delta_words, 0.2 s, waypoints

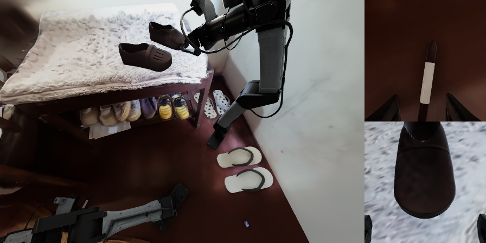R 36 249 481, -69 56 46, 56 0 83, 98. L -462 736 -38, 5 89 46, 100 -1 -9, 43. Camera 750, 1 86 52, 100 -1 0

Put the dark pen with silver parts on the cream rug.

R open 1 L down 3 near 1 tipaway 0 close 43
